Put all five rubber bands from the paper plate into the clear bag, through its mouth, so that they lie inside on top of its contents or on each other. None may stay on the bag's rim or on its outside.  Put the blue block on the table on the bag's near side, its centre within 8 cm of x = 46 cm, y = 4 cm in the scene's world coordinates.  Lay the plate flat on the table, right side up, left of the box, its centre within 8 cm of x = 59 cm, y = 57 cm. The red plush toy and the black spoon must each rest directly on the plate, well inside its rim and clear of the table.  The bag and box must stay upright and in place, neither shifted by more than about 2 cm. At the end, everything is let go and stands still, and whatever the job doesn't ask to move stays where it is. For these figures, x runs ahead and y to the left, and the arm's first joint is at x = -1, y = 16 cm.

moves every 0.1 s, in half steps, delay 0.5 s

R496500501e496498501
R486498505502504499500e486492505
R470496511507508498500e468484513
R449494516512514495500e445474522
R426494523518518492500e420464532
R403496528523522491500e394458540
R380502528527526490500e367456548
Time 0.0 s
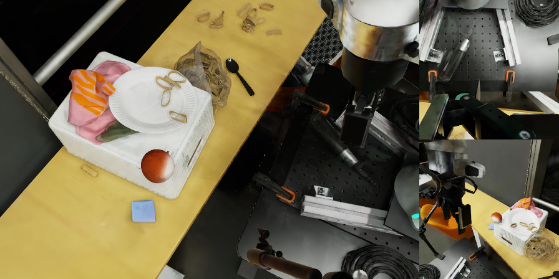C566 R560617310522596485458496409088e658530288

R360512526527530490500e345458553
R342524523529532491500e323466558
R327538518529534491500e306478560
R314556510529536493500e292494560
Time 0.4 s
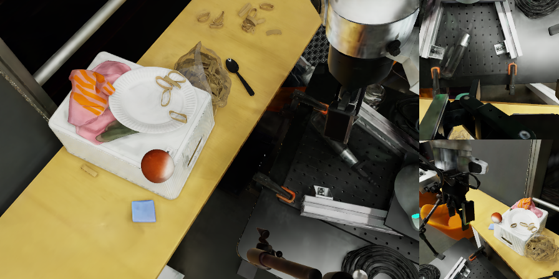C566 R554617312521597488453500412088e653528290

R304574502528538496500e282512558
R298592492525540498500e277534555
R297610481524542502500e276554550
R299628474522542503500e280576543
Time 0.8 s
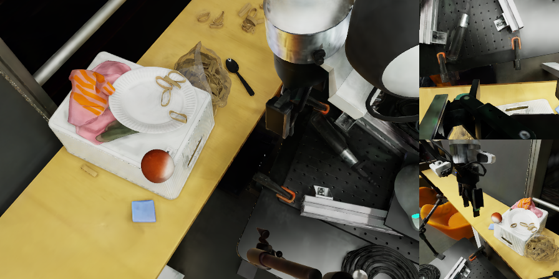C566 R536619315522598498440512421088e635523295

R307642463519542505500e289596537
R317656456517544506500e301614530
R331664449515544508500e315628523
R347670444510544509500e334638515
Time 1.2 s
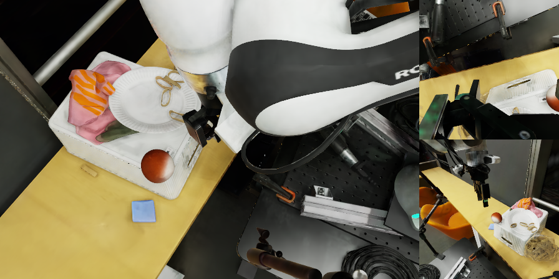C566 R510629315522597507427521435088e608524303

R363670444508542510500e354644510
R382666444508542510500e373644504
R399658449506540510500e393640501
R415644451506536510500e412634497
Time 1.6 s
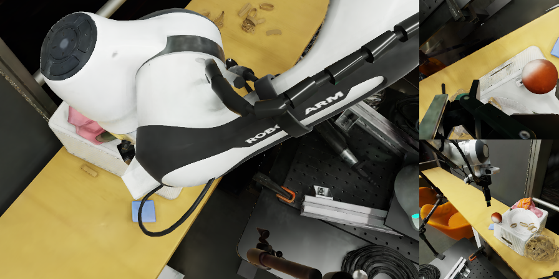C566 R484649309520597511414523454088e581535308

R430628456504532507500e429622495
R443608463504528507500e444606495
R455584473503524505500e458586494
R465556483503516505500e472562495
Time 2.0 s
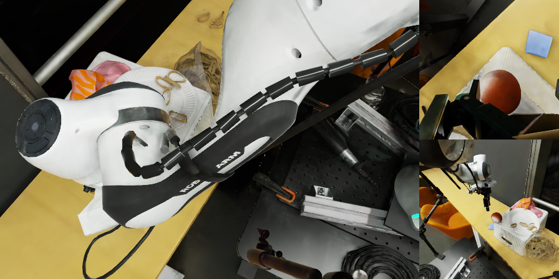C566 R467674300517598511406519473088e561553309

R475532492503510503500e483540496
R482514498503506503500
R488504499
R492502500
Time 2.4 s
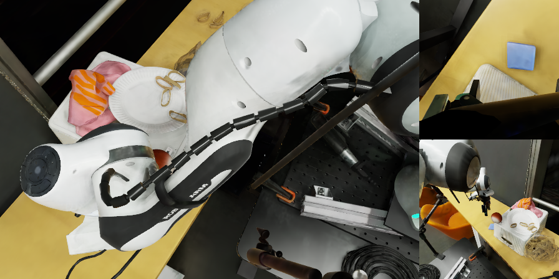C566 R459693293515598510402516488088e551568309

R494504501
R496504499
R498506500
R498506500
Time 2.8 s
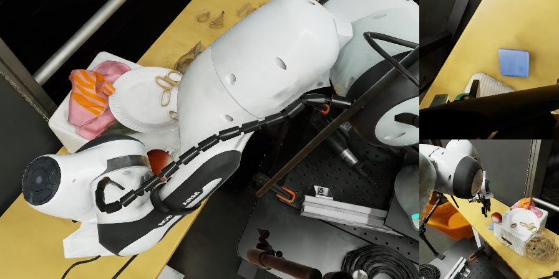C566 R456698292514599509401515493088e548574309

hold
hold
hold
R502496500
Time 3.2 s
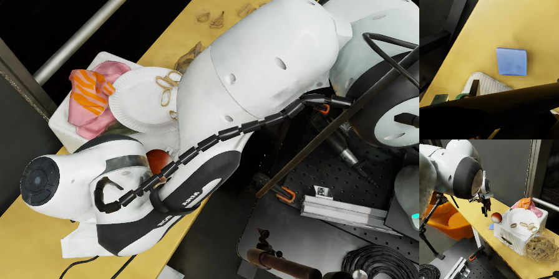C566 R455698292514599510401514493088e548574309

R504496501
R504496501
R504498501
R504498501
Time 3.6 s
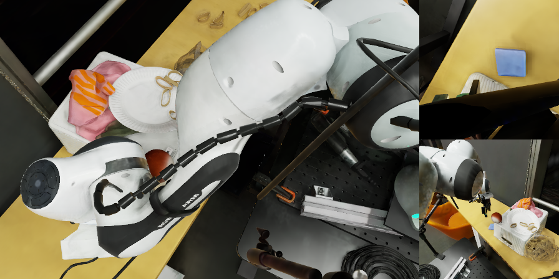C566 R455699292513599510401514494088e548575309

hold
hold
R505524505505498503500
R506550510510496509500
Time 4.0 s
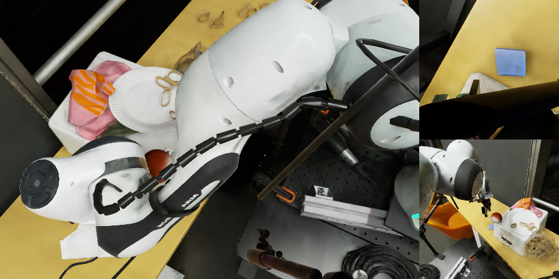C566 R455699292514599511401514494088e548575308

R509580514516496512500
R508600516519494517500
R508604516520494519500
R508602518520494519500
R506590518518494519500
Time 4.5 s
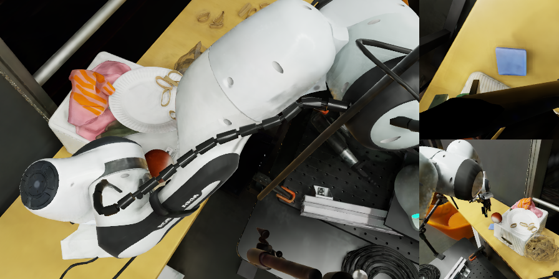C566 R455699292514598511401515494088e548575308

R504576517515494516500
R500564516509496513500
R499552514506496510500
R497542514502498509500
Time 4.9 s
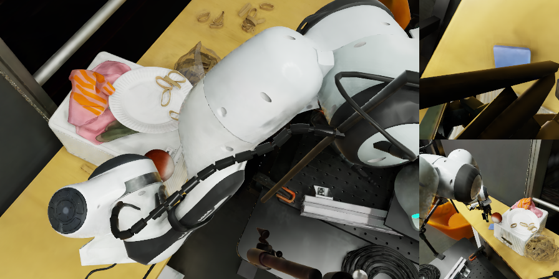C566 R457713294507597522401509492088e546580305

R493530511501498506500
R489526510499498506500
R488524507499498506500
R488526507499498506500
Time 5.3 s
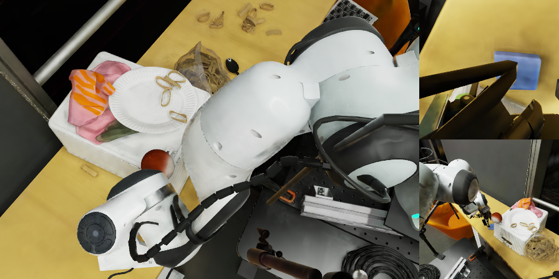C566 R458724297501595530401504490088e545585301

R490528508499498506500
R490530508
R490530508
R490524506499498506460
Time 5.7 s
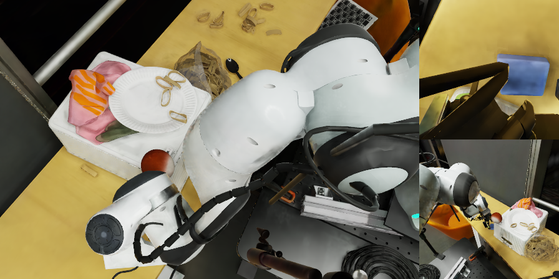C566 R459728298501595531401504490088e544587301

R489518503499498506460
R489512502499498506460
R490508500499498506460
R492508500499498506460
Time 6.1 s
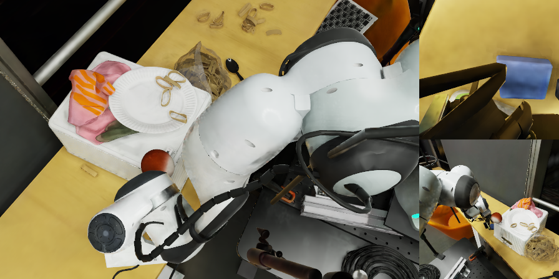C566 R459731299500595531401504490088e544590301

R494508501499498504460
R496508501499498504460
R498508501498500501460
R500506500498500501460
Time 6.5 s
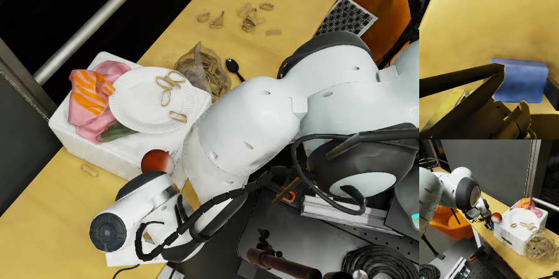C566 R458732300500595531401503490061e543591301

R502504500
hold
hold
R504502501
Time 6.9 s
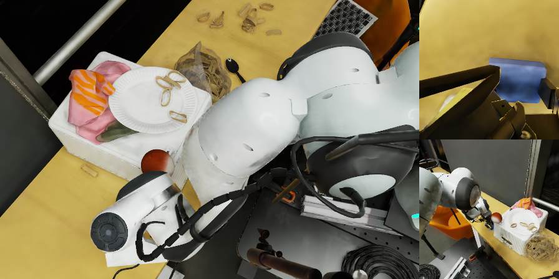C566 R457733300498595531401502489052e543591301

hold
R504502499
hold
R504502499
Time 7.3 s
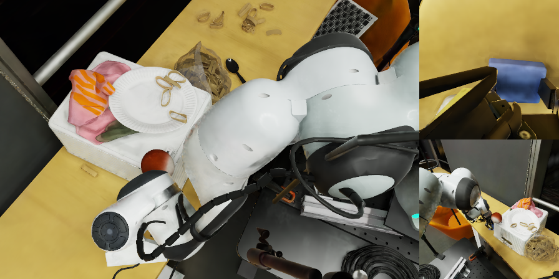C566 R457733300498595531401501489052e543592301

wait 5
R504502499
hold
R504502499
R504502499
R504470493
R504440484
R500394484499496498490
R496350485499494498490
R495318497497490495490
R505350503498490491490
R514348512498488489490
R515348514497486489490
R513336514497484489490
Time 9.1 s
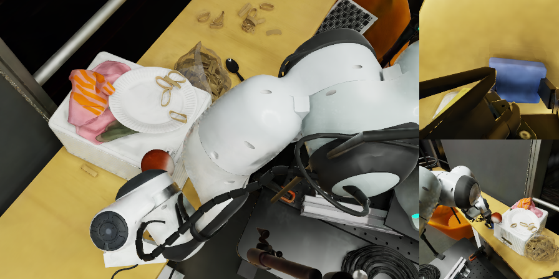C566 R456729298496595530401499489052e544588301

R511320515497482489490
R516360510498486489490
R517358508498486489490
R517356506497484489490
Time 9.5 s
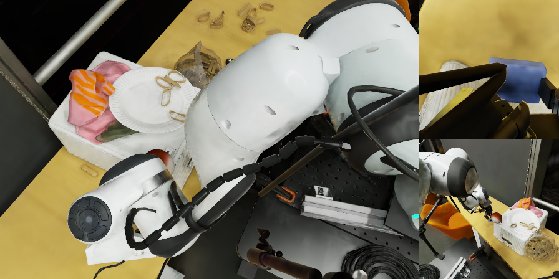C566 R451709299493596528401498485052e548575304

R512340509497482489490
R507324512497482489490
R507316514497482489490
R508336510496484491490
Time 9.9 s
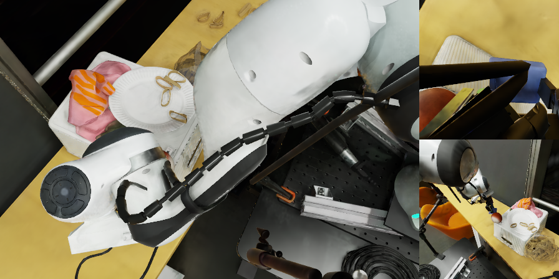C566 R449689301492596526402498480052e553564307

R507360504496484491490
R511408498496488491490
R514444495496492491490
R514468493498494491490
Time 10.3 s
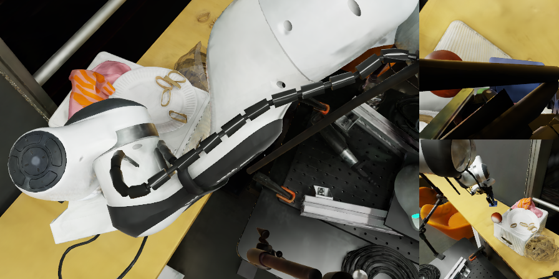C566 R447669304492597524404499474052e558555309

R514478493498494491490
R514478491498494491490
R513478491498494491490
R510478494499496494490
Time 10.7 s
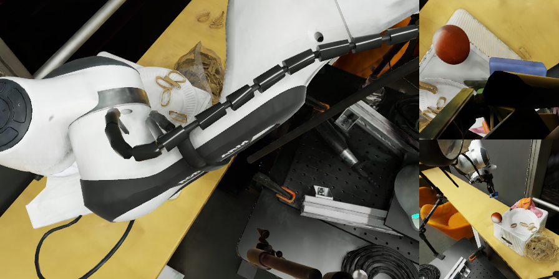C566 R446652306492597523405499469052e563549310

R505480497
R504486499
R504494501
hold
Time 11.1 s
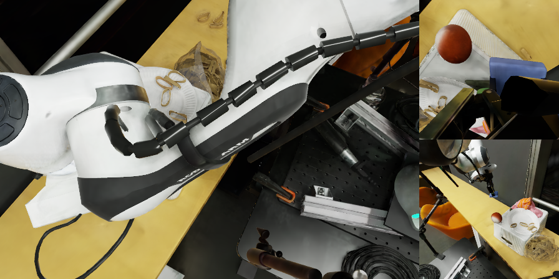C566 R447651305493597522405500468052e564549310

hold
hold
hold
hold
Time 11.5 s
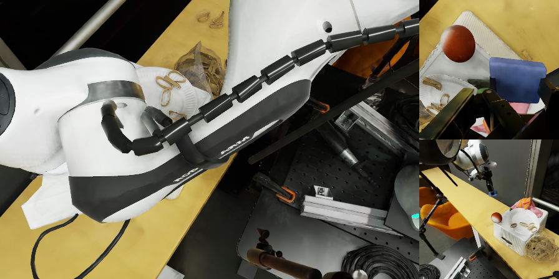C566 R447649304495597522406502466052e564548309

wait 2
R503506505e502498500
R513518515500496500490e506494501
R527532533500492498490e512486501
R544550556501488496490e522478501
R565564580503484497490e533468502
R589570600503482497490e543458500
R613572612502480499490e554450497
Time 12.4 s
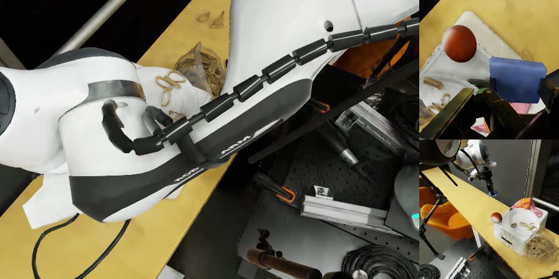C566 R448649305495598522406503466052e564548309

R638568620500482498490e564442497
R659562623498482500490e573438495
R677552619496486501490e579438497
R688544608495488505490e583438498
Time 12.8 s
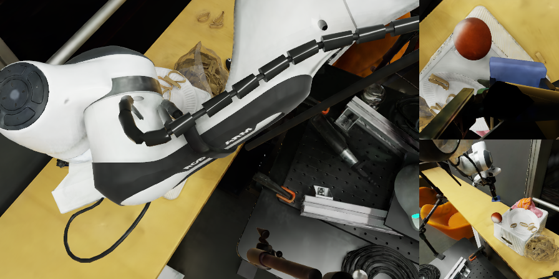C566 R455658313498598522408507461052e566547311

R692534590494490507490e587440499
R689526571492492508490e587444499
R679516550491494510490e585450498
R659508531493496513490e579456497
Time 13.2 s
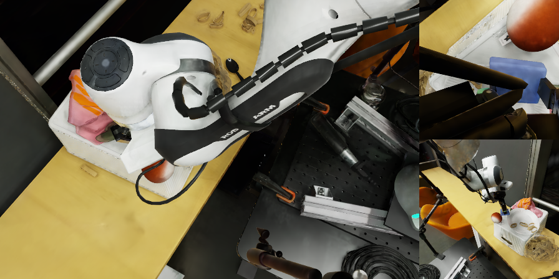C566 R473671334500598521412510454052e572541312

R633502514495496513490e571462497
R601496500495496511490e561470496
R562490492496496509490e546478497
R525486490498496508490e532484495
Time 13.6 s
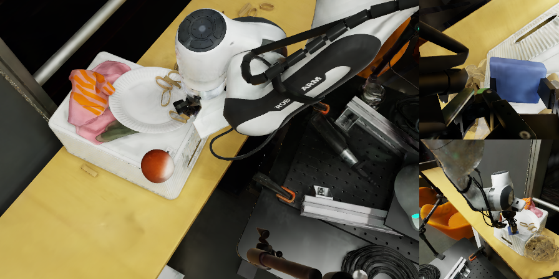C566 R502680352499598518413508451052e581535313

R500482492500496508490
R489482495501496506490
R484484496502496507490
R486486499502496507490
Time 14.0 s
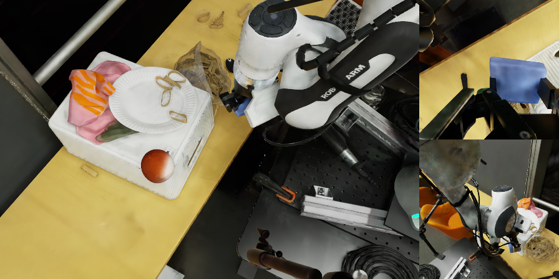C566 R524683356497599515413504451052e589530314

R486486499502498507490
R490488500
R494490501
R496494501
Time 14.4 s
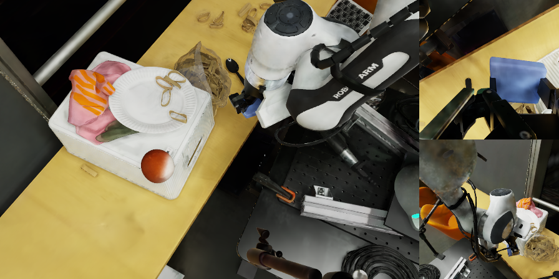C566 R527683356496599514413503451052e592529314

hold
hold
hold
hold
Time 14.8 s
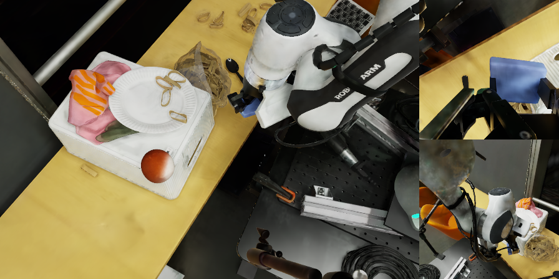C566 R526682355493599514413501451052e592529314

R501530513
R503558523
R503558523
R503578530
R498590533499500498490
R492602539
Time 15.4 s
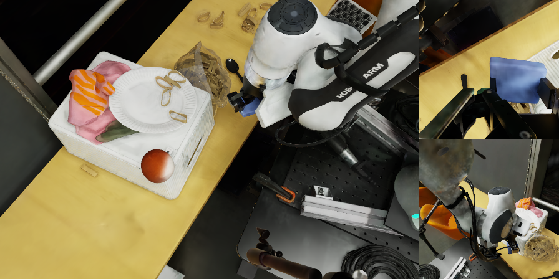C566 R525681355492599515413500450052e593529314

R490588535
R488594534
R488600534
R487608536
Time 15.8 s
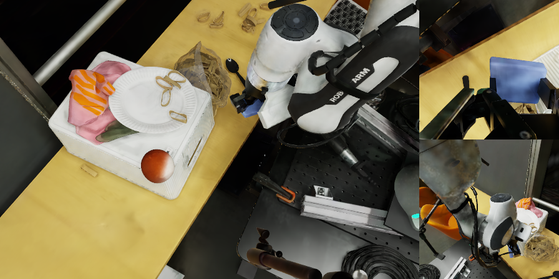C566 R527687358492599515413500450052e587532316

R489592530
R488598532
R488602532
R488608532497500497490
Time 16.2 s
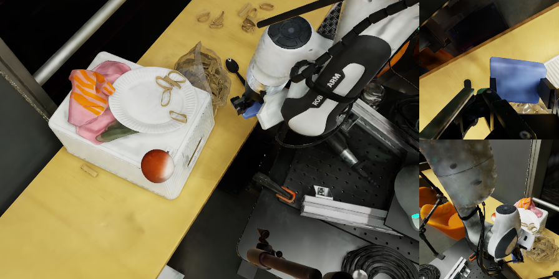C566 R528696362492599515414501450052e579537320

R489592526
R488588522
R487582518
R488574514
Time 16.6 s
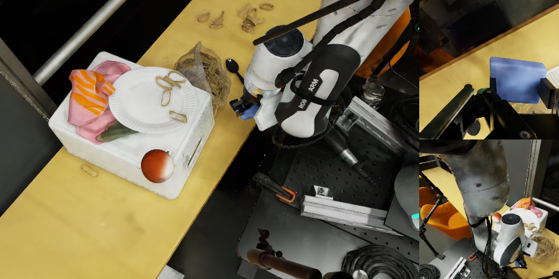C566 R528708367492599515414501450052e570547326

R489570510
R490564506
R491558504
R492548500
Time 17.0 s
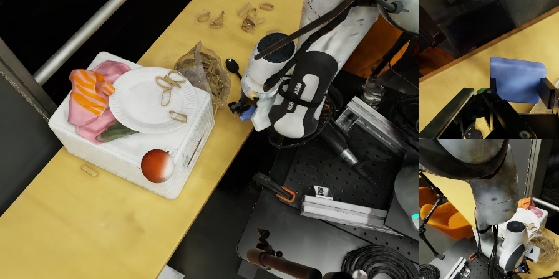C566 R528718371494599515414503449052e565556331

R492546498
R492544498
R493544496
R493546496
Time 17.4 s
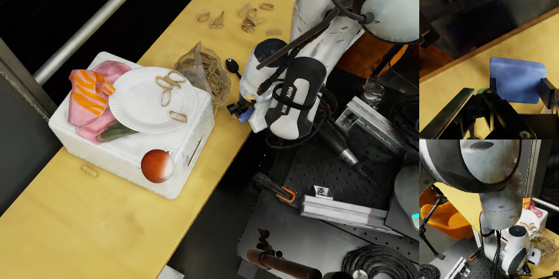C566 R528724373494599516414503449052e562561334

R495546497
R495540497496502501519
R495536495496502501519
R495530495496502501519
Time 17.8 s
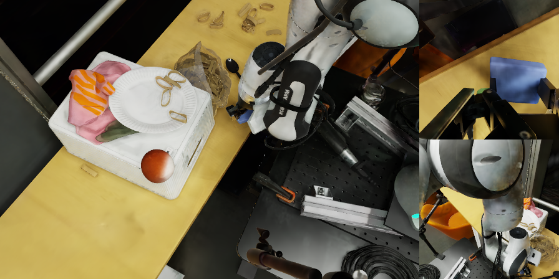C566 R527727374494599516414503449052e560564335

R496528493496502501512
R496526493
R498526493
R499524496
